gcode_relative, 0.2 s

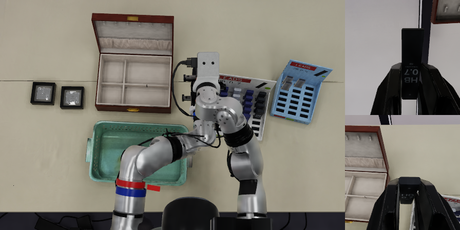R 447 -28 276, 83 7 -56, 6 -100 -4, 19. L 437 -27 242, 100 5 -8, -5 100 4, 19. Camera 1 35 1367, 28 1 -96, 3 -100 0

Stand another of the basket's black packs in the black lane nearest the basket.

T1 G91 G1 X0.0 Y0.0 Z0.0 A0.0 B0.0 C0.0 S6.9
T2 G91 G1 X0.0 Y0.0 Z0.0 A0.0 B0.0 C0.0 S11.4
